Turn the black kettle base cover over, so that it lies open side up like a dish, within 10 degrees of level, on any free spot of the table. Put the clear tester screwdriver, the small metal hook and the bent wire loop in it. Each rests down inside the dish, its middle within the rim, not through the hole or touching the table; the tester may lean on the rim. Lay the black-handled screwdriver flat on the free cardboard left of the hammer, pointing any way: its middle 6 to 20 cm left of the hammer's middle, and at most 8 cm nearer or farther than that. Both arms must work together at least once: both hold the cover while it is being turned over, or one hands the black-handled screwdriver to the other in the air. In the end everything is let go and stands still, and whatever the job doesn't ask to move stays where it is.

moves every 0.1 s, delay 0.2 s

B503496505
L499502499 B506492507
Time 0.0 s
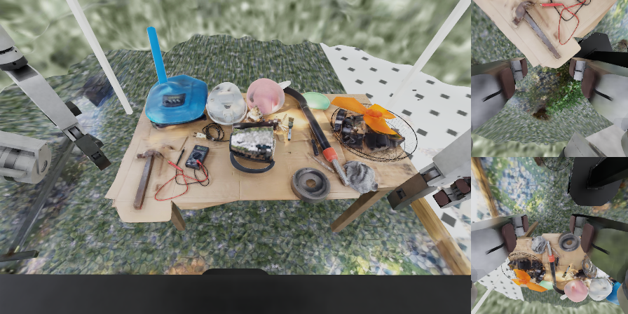C552 R614617308502600503400502501101e656483240 L391623349505600496575494435102e362582319 E500552

R498500500 L499502499 B510489508
B512486510
B513486510
B513485511
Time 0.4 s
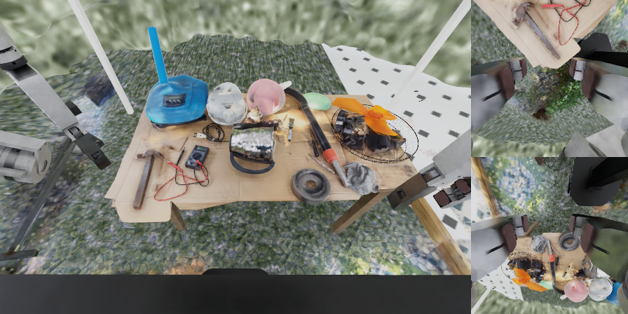C552 R614617309502600503400502501101e656483241 L391623350505600496575494435102e362582319 E500552

B513485511
B513485511
B513485511
B513486511
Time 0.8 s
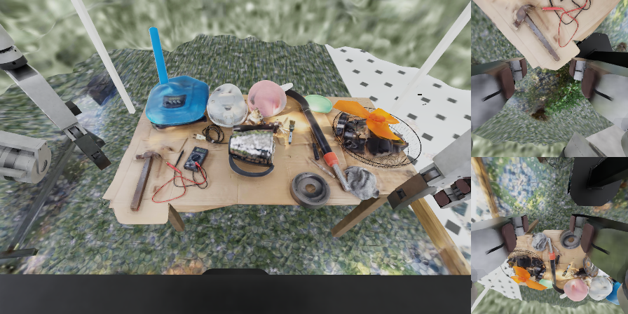C552 R614617306502600503400502501101e655483238 L391623349505600496575494434102e362582318 E500552

B513486511
B513486512
B513486512
B513485511
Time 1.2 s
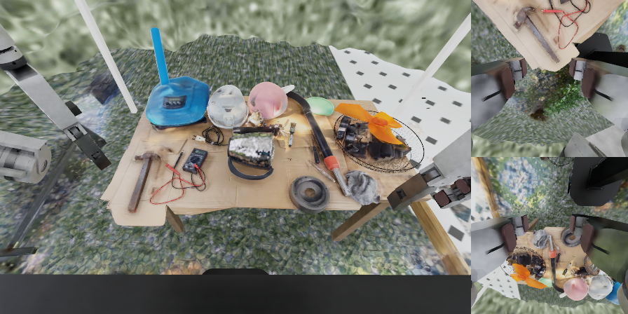C552 R614618306502600503400502501101e656484239 L391624348505600496575494435102e362582317 E500552

B513485511
B513485511
B513485511
B513485511
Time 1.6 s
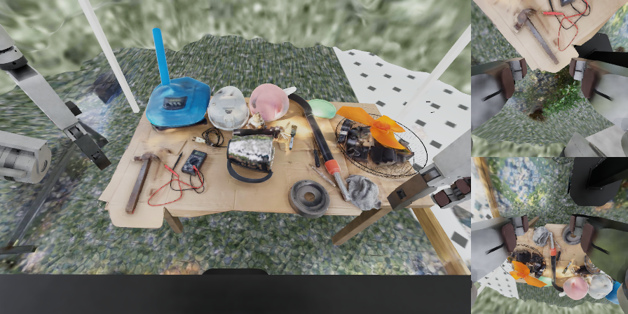C551 R617615311502600503400502499101e660481244 L394621349505600496576494436102e365580317 E500552

B513486511
B513486511
B513486511
B513485512
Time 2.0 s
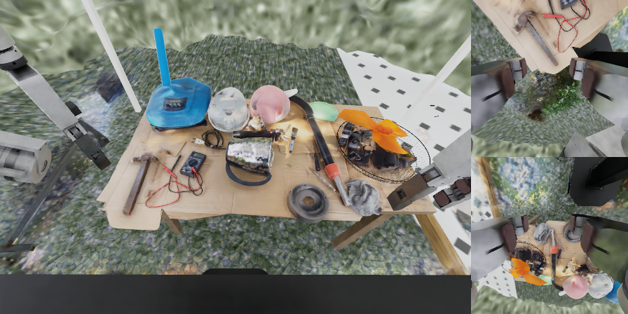C552 R616622306502600503400502500101e659488238 L394628346505600496576494435102e365587314 E500552

B513485512
B513485512
B513485511
B513485511
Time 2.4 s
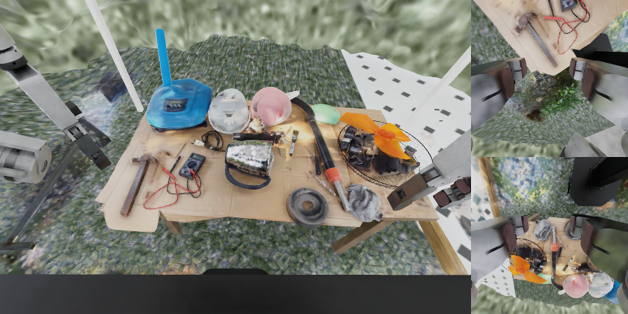C552 R609619305502600503400502501101e651485238 L387625347505600496575494435102e358584316 E500552

B513485511
B513485511
B513486511
B513486511
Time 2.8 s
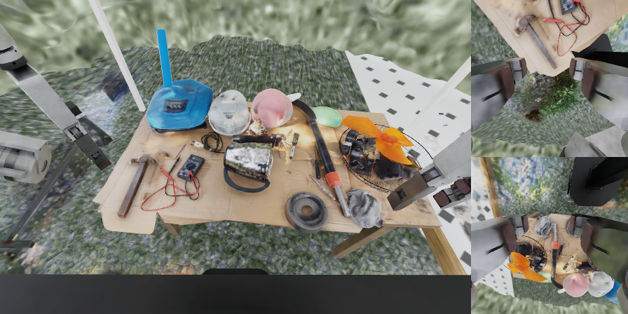C552 R615618307502600503400502500101e658484240 L392624346505600496576494435102e364583314 E500552

B513486511
B513485511
B510489509
B507492506
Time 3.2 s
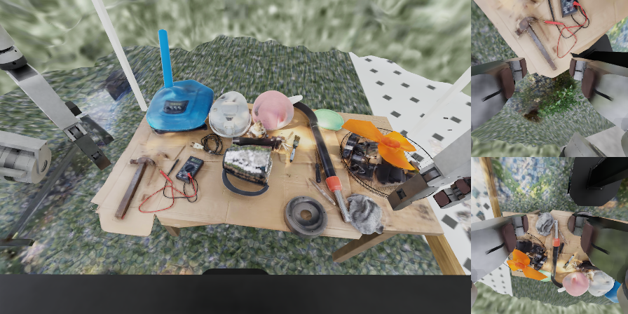C552 R613622307502600503400502501101e655488238 L391628349505600496575494434102e362587318 E500552

B504496504
hold
hold
hold
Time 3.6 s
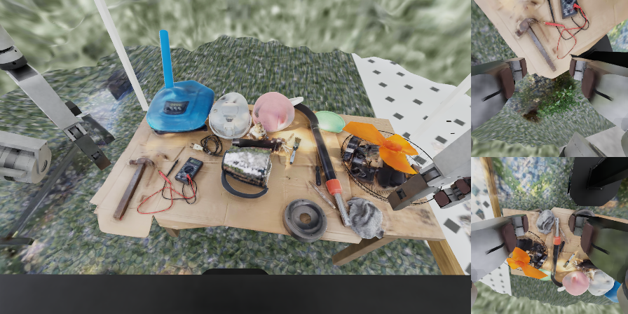C552 R613619305502600503400502502101e654485237 L391625348505600496575494434102e361584318 E500552

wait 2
R498503501500506500500 L505499501500501498500
R496505502500511500500 L511498502500503497500
R492510503500522501500e494497512 L522496504501506494500e487491497
R488515504500533502500e488493515 L532494506502509490500e485490496
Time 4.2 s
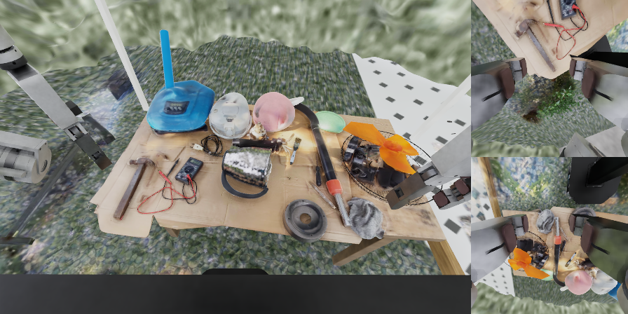C552 R612620305502600503401502510101e652484238 L392625349507600496573492432102e361583318 E500552

R486517504499537501500 L536492507503511488500
R486518504499540501500 L545491508503512486500
R487519505499541501500 L548491508504512486500
R487519504499541500500 L548491508505512486500
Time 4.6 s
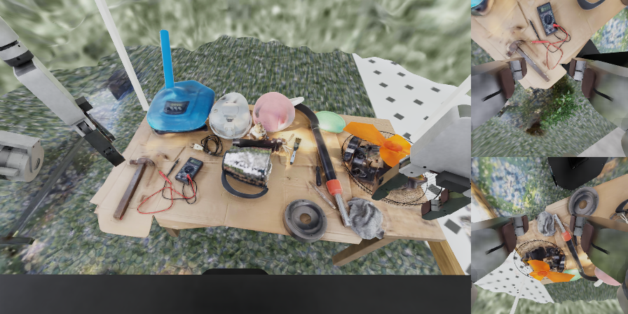C552 R605627308501600502423499563101e643480244 L409622352524597497559483421102e360583317 E500552

R487519504499540500500 L548491508506512485500
R487519504499540500500e469493520 L548491508506512485500
R487519505499541500500 L547492508507513486500
R485519505499540500500 L546492508509514486500
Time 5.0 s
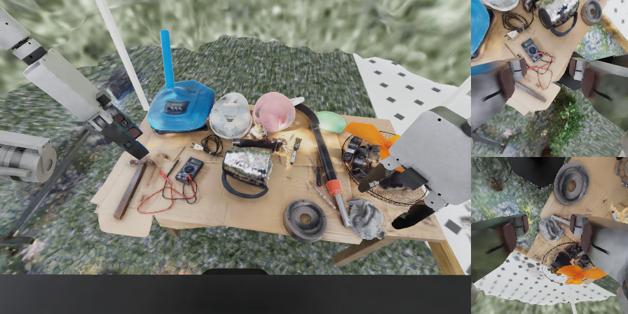C552 R599635310501600501477499597101e629475252 L431617355545589499538480410102e364588318 E500552

R486520504499540500500 L543493507512517487500
R486520504499541500500 L541493506515521488500
R485520505499541499500 L539494506519524488500
R485521505500540499500 L537494506523526488500
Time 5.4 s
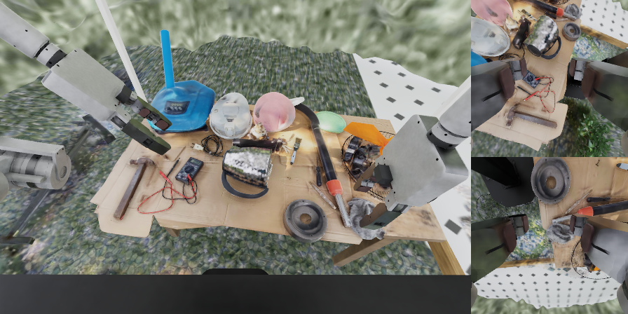C552 R591643313500600500541500591101e614474260 L450613358562578500507494400102e370595316 E500552

R485521505500540500491e470506519 L537494505524525488490
R485521504499541500491e472508520 L537494505524524489490
R484521505499540499494 L536495506526523489500
R484521505500540499494 L537494506527521488505
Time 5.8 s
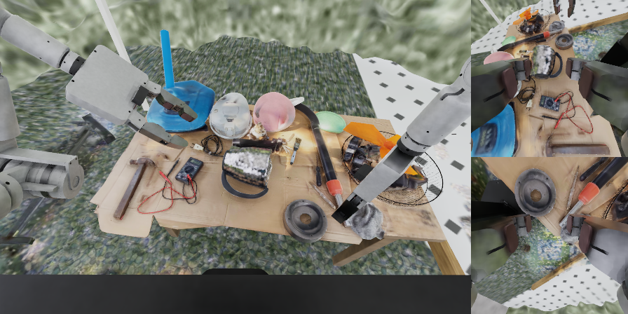C552 R583652316499600500588500548090e599476268 L467610361575566499470533410090e375602314 E500552

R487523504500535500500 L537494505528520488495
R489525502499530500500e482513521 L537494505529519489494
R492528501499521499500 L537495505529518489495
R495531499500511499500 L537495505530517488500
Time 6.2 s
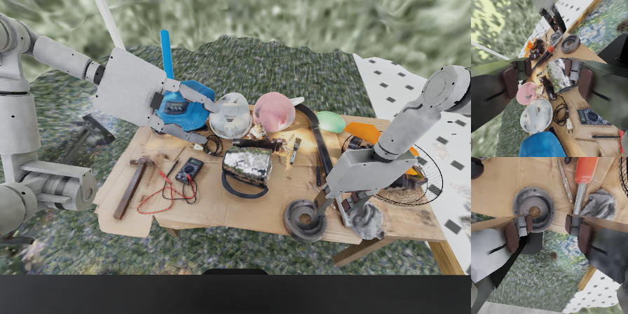C552 R578662318500600500600500493085e588481277 L483607364586551500456573447083e381610311 E500552

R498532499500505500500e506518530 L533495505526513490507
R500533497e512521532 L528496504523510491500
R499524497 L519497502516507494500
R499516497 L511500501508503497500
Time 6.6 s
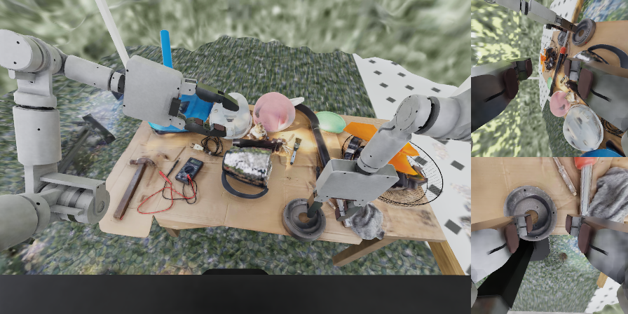C552 R576673319501600500599499483085e586487286 L496604366592538500462592488082e386616308 E500552

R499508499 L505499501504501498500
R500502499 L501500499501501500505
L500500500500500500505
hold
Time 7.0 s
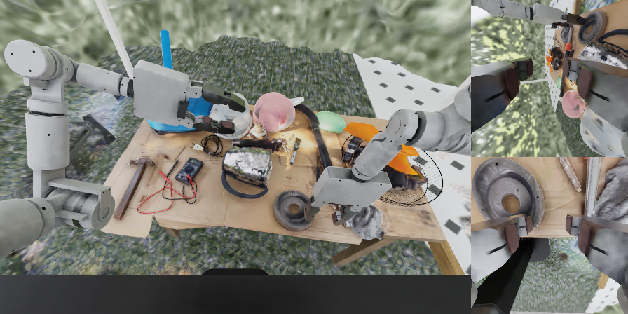C552 R576679318501600500598499483085e588491292 L500604367594534499466594501082e389619306 E500552

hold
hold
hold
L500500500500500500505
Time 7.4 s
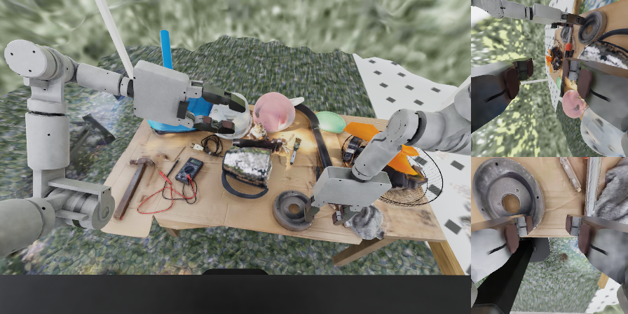C552 R576679318501600500598499483085e588491292 L500604367594534499466594501077e389619306 E500552

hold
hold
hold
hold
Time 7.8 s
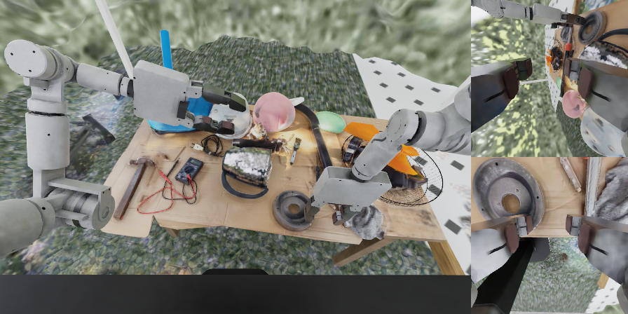C552 R576679318501600500598499483085e588491292 L500604367594534499466594501082e389619306 E500552

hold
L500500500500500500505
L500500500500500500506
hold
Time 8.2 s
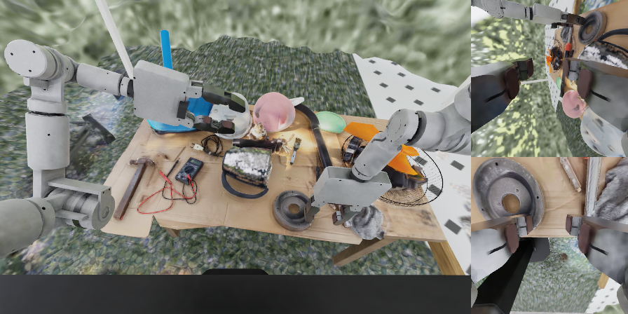C552 R576679318501600500598499483085e588491292 L500604367594534499466594501081e389619306 E500552

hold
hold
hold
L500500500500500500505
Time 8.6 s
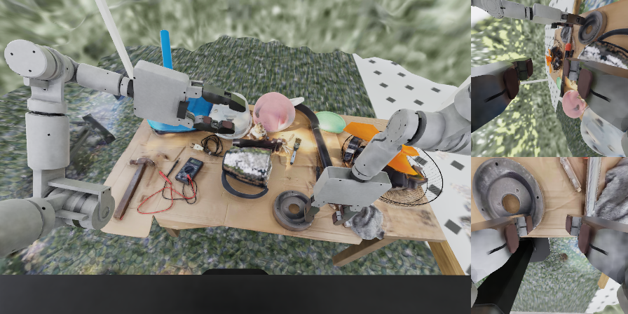C552 R576679318501600500598499483085e588491292 L500604367594534499466594501078e389619306 E500552

L500500500500500500505
hold
hold
hold
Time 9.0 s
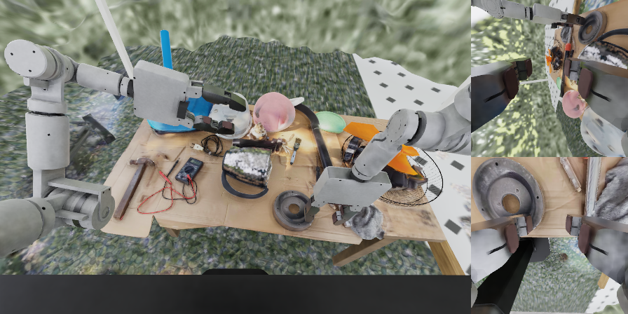C552 R576679318501600500598499483085e588491292 L500604367594534499466594501082e389619306 E500552

hold
L500500500500500500505
L500500500500500500505
hold
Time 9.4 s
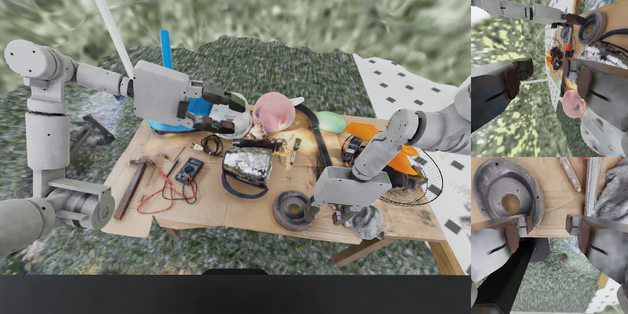C552 R576679318501600500598499483085e588491292 L500604367594534499466594501079e389619306 E500552

hold
hold
hold
L500500500500500500505
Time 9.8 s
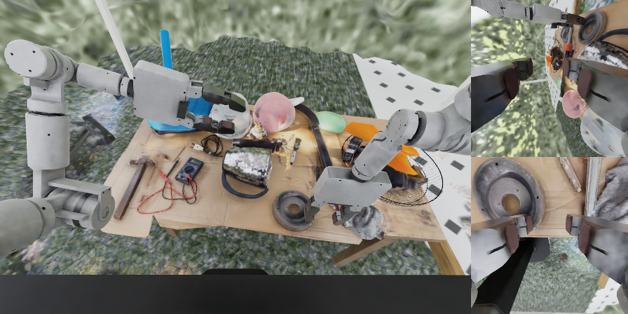C552 R576679318501600500598499483085e588491292 L500604367594534499466594501078e389619306 E500552

L500500500500500500505
hold
hold
hold
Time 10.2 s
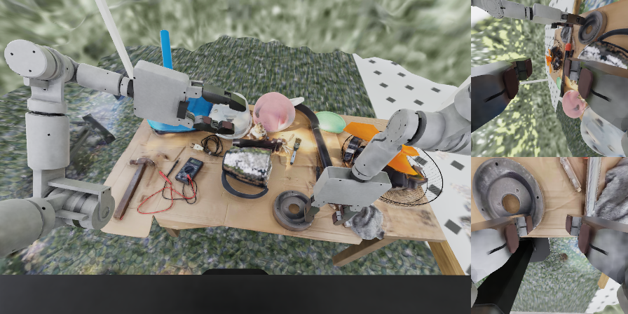C552 R576679318501600500598499483085e588491292 L500604367594534499466594501082e389619306 E500552

hold
L500500500500500500506
L500500500500500500505
hold
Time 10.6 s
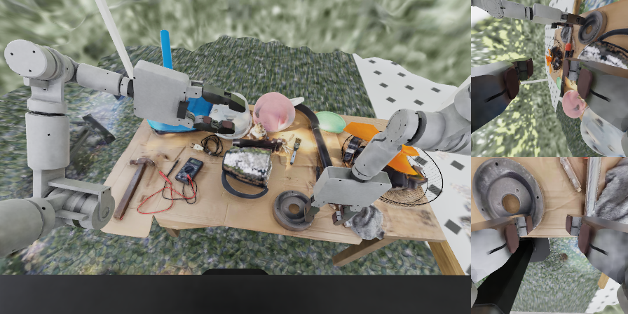C552 R576679318501600500598499483085e588491292 L500604367594534499466594501080e389619306 E500552

hold
hold
hold
L500500500500500500505
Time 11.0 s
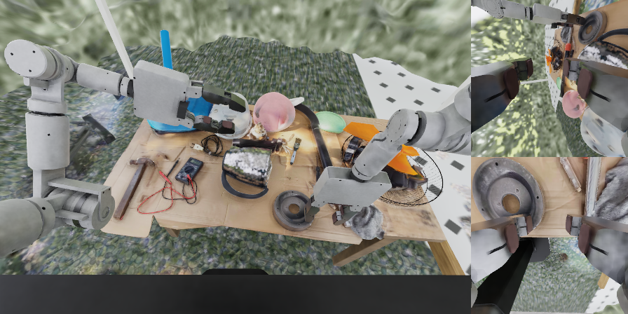C552 R576679318501600500598499483085e588491292 L500604367594534499466594501078e389619306 E500552

L500500500500500500506
hold
hold
hold
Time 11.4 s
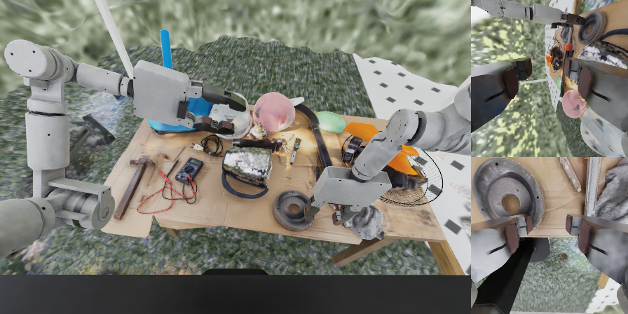C552 R576679318501600500598499483085e588491292 L500604367594534499466594501082e389619306 E500552

hold
L500500500500500500505
L500501500500500500505
hold
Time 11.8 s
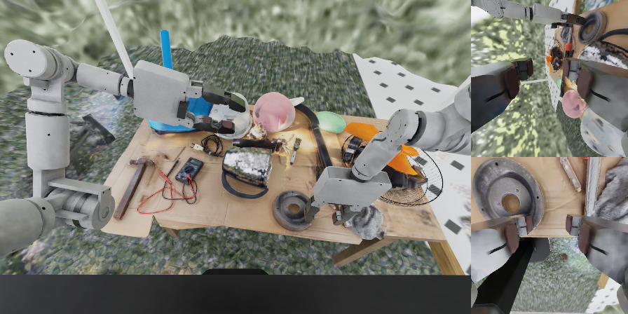C552 R576679318501600500598499483085e588491292 L500604367594534499466594501080e389619306 E500552

hold
hold
hold
L500500500500500500505
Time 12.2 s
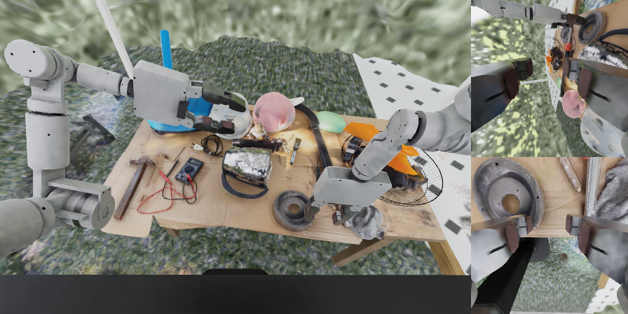C552 R576679318501600500598499483085e588491292 L500604367594534499466594501078e389619306 E500552

L500500500500500500505
hold
hold
hold
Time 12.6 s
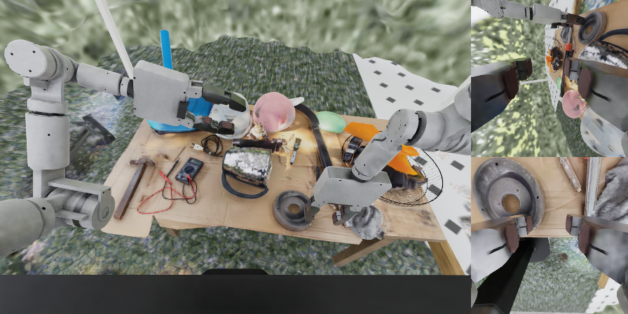C552 R576679318501600500598499483086e588491292 L500604367594534499466594501083e389619306 E500552

hold
hold
L500500500500500500505
hold
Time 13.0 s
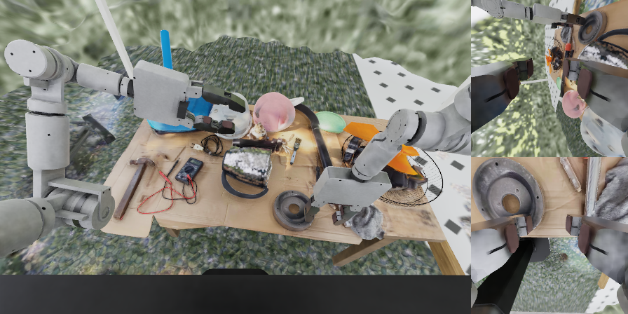C552 R576679318501600500598499483086e588491292 L500604367594534499466594501079e389619306 E500552

hold
hold
hold
hold
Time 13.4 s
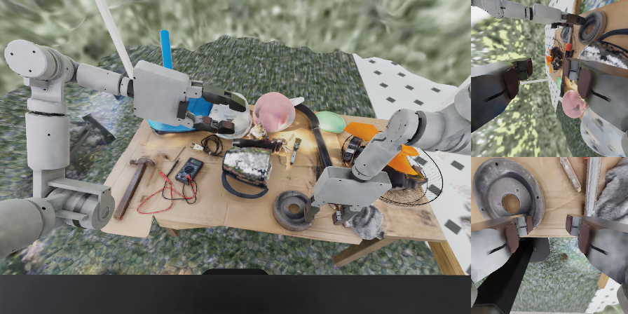C552 R576679318501600500598499483086e588491292 L500604367594534499466594501079e389619306 E500552

L500500500500500500505
hold
hold
hold
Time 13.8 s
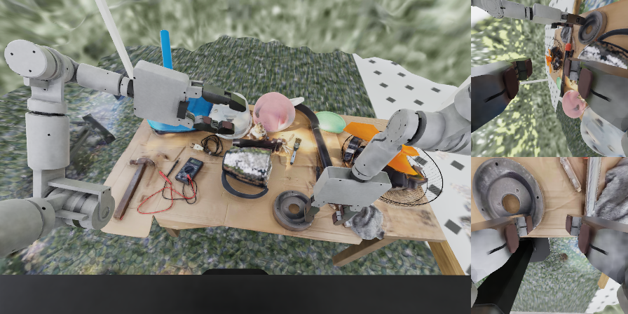C552 R576679318501600500598499483086e588491292 L500604367594534499466594501082e389619306 E500552

hold
hold
L500500500500500500506
hold
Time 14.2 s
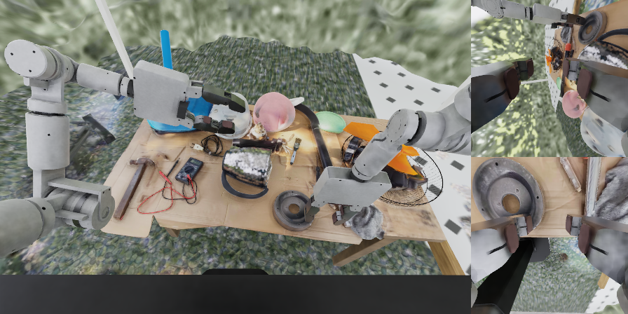C552 R576679318501600500598499483086e588491292 L500604367594534499466594501078e389619306 E500552

hold
hold
hold
hold
